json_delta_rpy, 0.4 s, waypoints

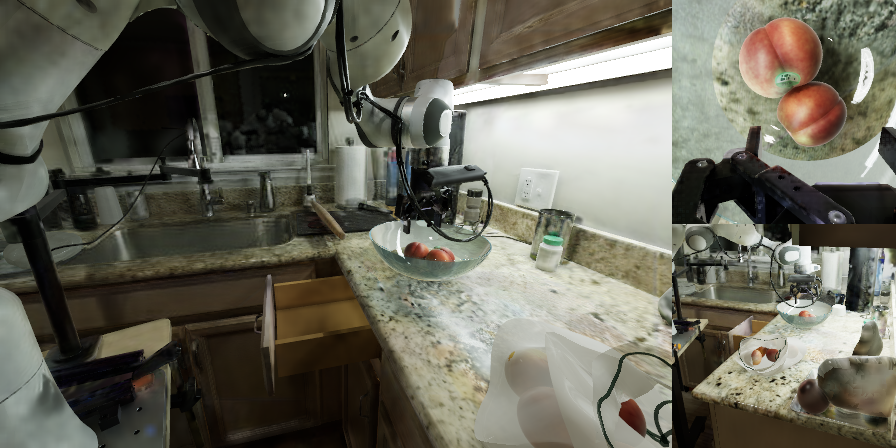R 735 122 112, 8 6 -100, -97 22 -7, 88. Camera 208 -344 350, 47 82 -31, 87 -50 -1

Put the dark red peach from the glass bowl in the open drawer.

{"arm": {"position": {"x": 10.0, "y": 15.4, "z": -54.2}, "rotation": {"roll": -1.0, "pitch": -0.8, "yaw": 4.1}}}
